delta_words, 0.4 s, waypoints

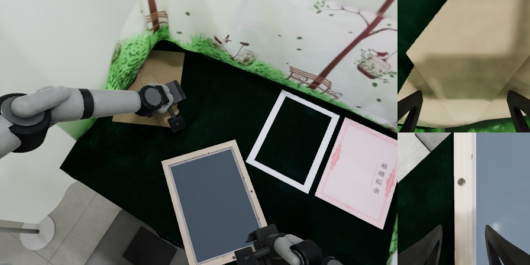R 149 852 -25, -40 91 -11, -29 -1 96, 46. L -125 856 437, -20 92 35, -87 0 -50, 89. Camera 871, 0 94 35, 100 0 0

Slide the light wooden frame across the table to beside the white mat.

R left 1 down 3 tipaway 0 close 3 L close 2
